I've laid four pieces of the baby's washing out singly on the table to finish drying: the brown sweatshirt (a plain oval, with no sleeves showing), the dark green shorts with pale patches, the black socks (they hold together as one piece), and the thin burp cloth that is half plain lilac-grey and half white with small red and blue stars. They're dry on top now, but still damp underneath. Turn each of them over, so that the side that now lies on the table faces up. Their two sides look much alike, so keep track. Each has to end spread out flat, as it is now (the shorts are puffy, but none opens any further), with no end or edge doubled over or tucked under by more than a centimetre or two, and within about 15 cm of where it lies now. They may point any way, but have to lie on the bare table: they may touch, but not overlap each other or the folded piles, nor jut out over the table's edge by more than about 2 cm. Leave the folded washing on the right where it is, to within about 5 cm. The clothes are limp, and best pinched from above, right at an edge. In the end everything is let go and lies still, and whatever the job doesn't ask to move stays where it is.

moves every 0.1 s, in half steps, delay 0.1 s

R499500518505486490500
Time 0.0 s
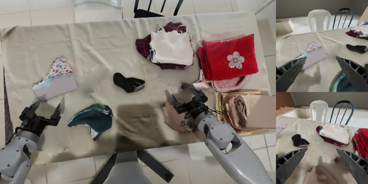C583 R562682270469560574592502538082e616614159 L416682258513559580599500484083e390618135

R498500536511474481500
R489498557516458473490
R476500567518446467490
R460502570520438465487
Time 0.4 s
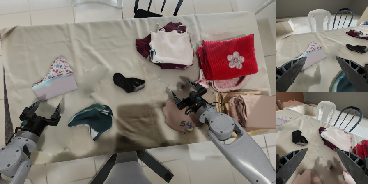C583 R560682278460559570580484558076e618612170 L416682258513559580599500484083e390618135

R444506565516434465491
R433512556514432465488
R423514551514430465492
R415524541512428465488
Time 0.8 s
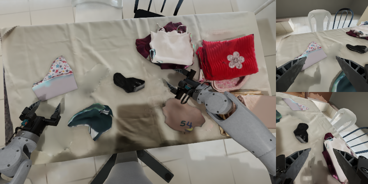C583 R549684289445564554537460584060e617606195 L416682258513559580599500484083e390618135

R412528533510428467491
R408536523508428464488
R405540520508428464492
R401542514506430464487
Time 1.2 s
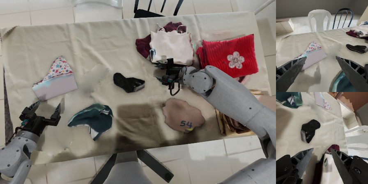C583 R532690295441575529480452585046e605600221 L416682258513559580599500484083e390618135

R399546508506430462490
R396544504506430460490
R394544502506430460495
R388540497508432458500
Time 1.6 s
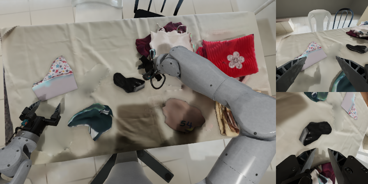C583 R514699297456590506430462560032e581598242 L416682258513559580599500484083e390618135

R386538493511434457500
R389528483508438458500
R393522478508444458500
R413514477508458468500
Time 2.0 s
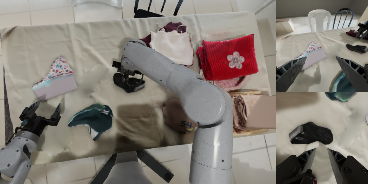C583 R494706296485599498403486520031e550601250 L416682258513559580599500484083e390618135

R429508476505468476500
R467504488503484486500
R484502493502494496500
hold
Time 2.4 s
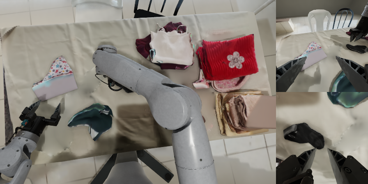C583 R483707293500600500400500501031e533603249 L416682258513559580599500484083e390618135

hold
hold
hold
R500518502
R500536500
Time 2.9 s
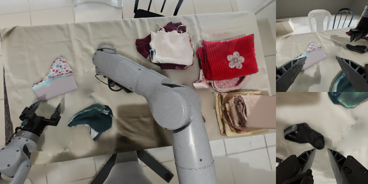C583 R483708293500600500400500501031e533604249 L416682258513559580599500484083e390618135

R498550494
R496550494
R498540494
R498532494
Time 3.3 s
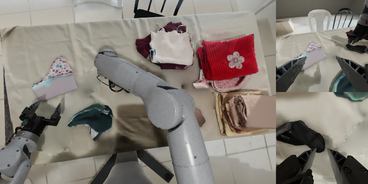C583 R483716293500600501400500501031e531610248 L416682258513559580599500484083e390618135

R498522496
R498516496
R498512496
R498510496
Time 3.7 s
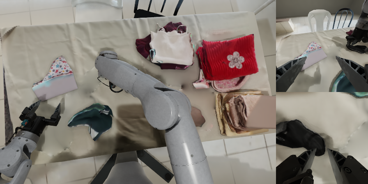C583 R483720293500600501400500501031e529613248 L416682258513559580599500484083e390618135

R498506498
R500504498
hold
R500502498
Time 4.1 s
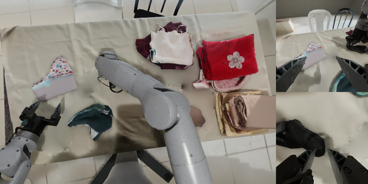C583 R483720292500600500400500501031e529614248 L416682258513559580599500484083e390618135

R500502498
R500502498
hold
R500502498
R500504500
R498504500500500500470
R498502500500500500470
R500500498500500500484
R500500498500500500492
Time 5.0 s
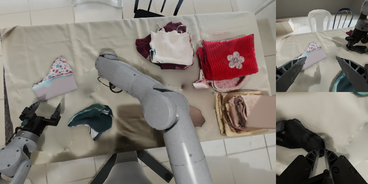C583 R483721292500600500400500501010e529614247 L416682258513559580599500484083e390618135

R500500500500500500492
R500500502500500500492
hold
hold
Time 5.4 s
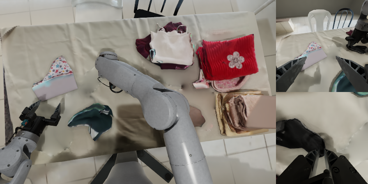C583 R483721292500600500400500501010e529614248 L416682258513559580599500484083e390618135

hold
hold
R496478500504500502492
R492454500510500505492
R472430502520498507492
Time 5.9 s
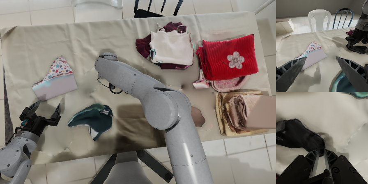C583 R482719292500600502400500501010e530611248 L416682258513559580599500484083e390618135

R452420503524494507492
R424424497523492509492
R408432501523494509492
R412420495519496509492
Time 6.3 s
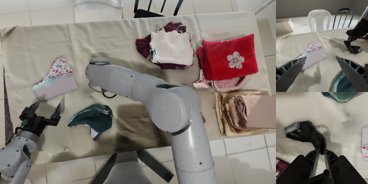C583 R471705292494598518400494498009e531598248 L416682258513559580599500484083e390618135

R426406496517498509492
R446392501511502511492
R460388500507506510492
R492392506507506512492
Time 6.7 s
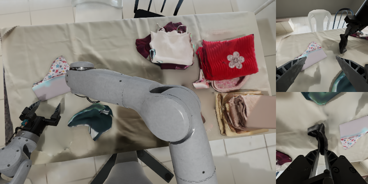C583 R457687291488595527401488498009e528588246 L416682258513559580599500484083e390618135

R518402503505502514492
R552438505503502514492
R568468506501500516492
R582502503499500516492
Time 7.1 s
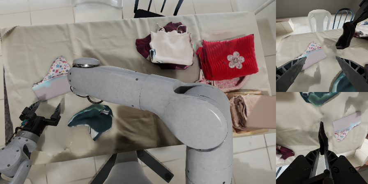C583 R462672290478593530403478499009e540578245 L416682258513559580599500484083e390618135

R584520501501500516492
R592530497501502514492
R598530498499502514492
R602538498499502514492
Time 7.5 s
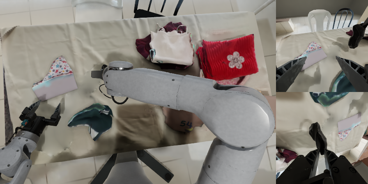C583 R479677290468590530406467497009e559577244 L416682258513559580599500484083e390618135

R604544496499502514492
R600558496499504512492
R596570496497504512492
R593574492497504510492
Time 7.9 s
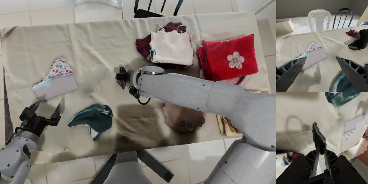C583 R498687290459586531409458496009e576582241 L416682258513559580599500484083e390618135

R595574492498506508492
R597568494494512506492
R604560496492516502492
R604554498490518501492
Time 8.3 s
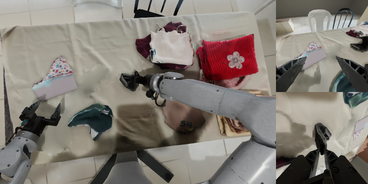C583 R517701288456585530411454501009e587589237 L416682258513559580599500484083e390618135

R604554496488520503492
R592552497488518503492
R580550499486514503492
R558538499490510503492
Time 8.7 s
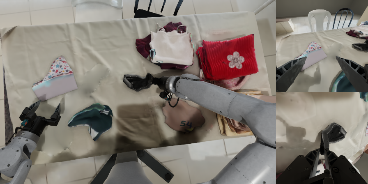C583 R536712287458586528413453515009e594594233 L416682258513559580599500484083e390618135

R546530501492508502492
R522516499496504502492
R510504503
hold
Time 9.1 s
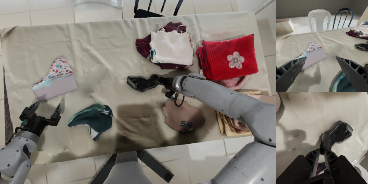C583 R543717287458587525415452521009e595597233 L416682258513559580599500484083e390618135

hold
hold
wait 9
R498500500500500500521
R498500500500500500521
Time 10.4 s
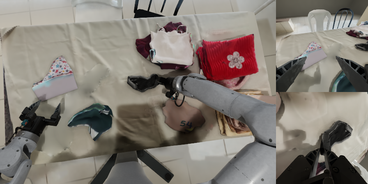C583 R543717287458587526415452521011e595598232 L416682258513559580599500484083e390618135

R500500500500500500515
hold
hold
hold
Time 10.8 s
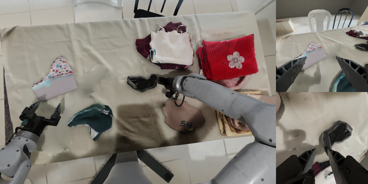C583 R543717287458587526415452521029e596597232 L416682258513559580599500484083e390618135

hold
R510476493
R521450487
R522416499498500498500
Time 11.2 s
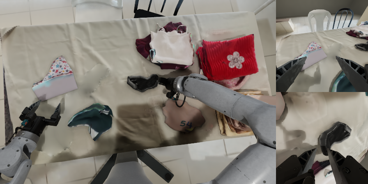C583 R545714286458587525415453521029e597595230 L416682258513559580599500484083e390618135

R519394513496502496500
R517420491487504475500
R517460457475506456500
R505494408476502461500
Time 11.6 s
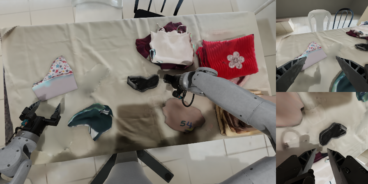C583 R550699283471594517410467529029e600585224 L416682258513559580599500484083e390618135

R505514382484500469500
R504532368481502477500
R501536382485502479500
R499534410487500483500
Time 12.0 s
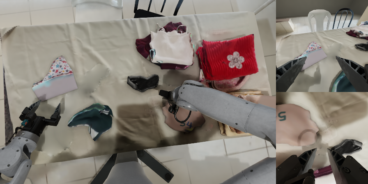C583 R551703261493600506406491534029e596580226 L416682258513559580599500484083e390618135

R498532428489498489500
R500518466494500494500
R501508484
hold
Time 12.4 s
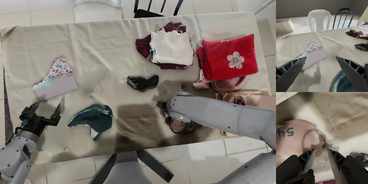C583 R551707249500600500406500534029e594582229 L416682258513559580599500484083e390618135

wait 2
R500520500
R500538500
R500548496
R500550496
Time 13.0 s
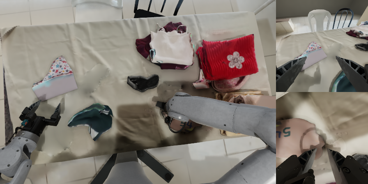C583 R551712249500600500406500534029e592584231 L416682258513559580599500484083e390618135

R500540496
R500530496
R498520498
R500514498
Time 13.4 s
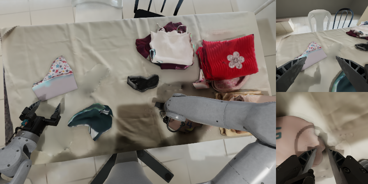C583 R551719249500600500406500534029e590589235 L416682258513559580599500484083e390618135

R500512498
R500512498
R502508498
R502506498
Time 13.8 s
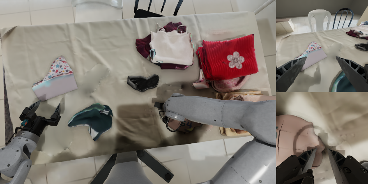C583 R551720249500600500406500534030e590590236 L416682258513559580599500484083e390618135

R502506498
R502506498
R502506498
R502506498
R502506498
R502506498
R502506498
R502506498
R502506498
R502506498
R502506498
R502506498
R502508496
R500500500
R500500500
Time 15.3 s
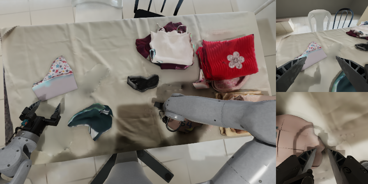C583 R551720249500600500406500534030e590590236 L416682258513559580599500484083e390618135

R500492500
R500492500
R500494500
R502498498
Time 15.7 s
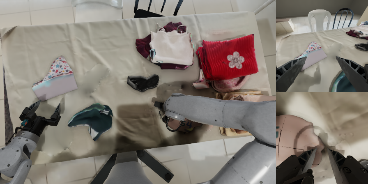C583 R551719250500600500406500534030e590590235 L416682258513559580599500484083e390618135

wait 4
R502502496
R504506494
R502508496
R502508496
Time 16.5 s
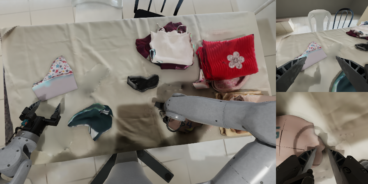C583 R551720249500600500406500534030e590590235 L416682258513559580599500484083e390618135

R500506498500500500471
R500504500500500500471
R500502500500500500485
R504502500500500498492
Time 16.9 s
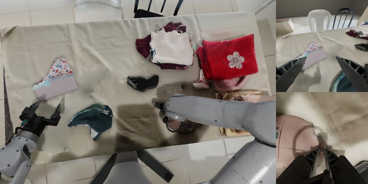C583 R551720249500600500406500534009e590590235 L416682258513559580599500484083e390618135

R502502500500500498492
R502502500500500500492
hold
hold
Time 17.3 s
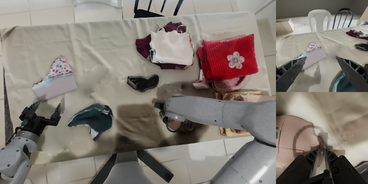C583 R551721249500600500406500534009e590590235 L416682258513559580599500484083e390618135

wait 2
R496480502504500500492
R494460504
R481438513508500502492
R471424522512502503492
R448426535514504503492
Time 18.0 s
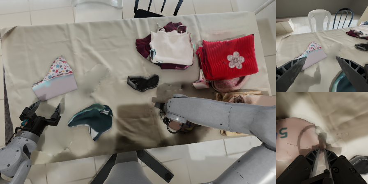C583 R550712250500600503406499535009e591585233 L416682258513559580599500484083e390618135

R429432548514504503492
R423438551512502503492
R423442551510502503492
R433432548510504503492
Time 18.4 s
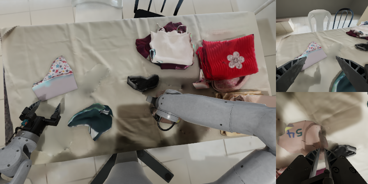C583 R537699258499599511408495538009e588579233 L416682258513559580599500484083e390618135

R441420543512506503492
R452410537512506503492
R458404532510506503492
R468398526508508502492
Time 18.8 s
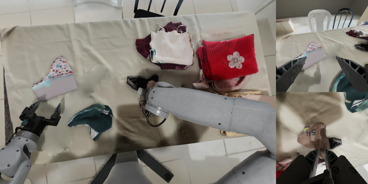C583 R526683265498599516410492543009e584573232 L416682258513559580599500484083e390618135

R477394521508508504492
R489398513508504508492
R500402504507500510492
R537440482507500510492
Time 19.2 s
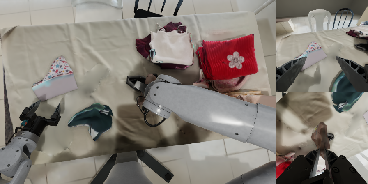C583 R523664268496598519412487546009e588567224 L416682258513559580599500484083e390618135

R568474464507500510492
R562536462503502510492
R538576474505502512492
R544562465501502510492
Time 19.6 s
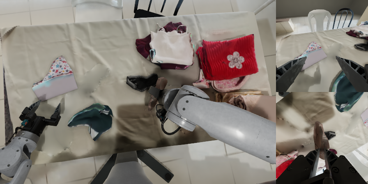C583 R534664263490596525413479545009e603573210 L416682258513559580599500484083e390618135

R557530455499502510492
R567516458505502512492
R573518454507502514492
R563518450509502523492e478830302
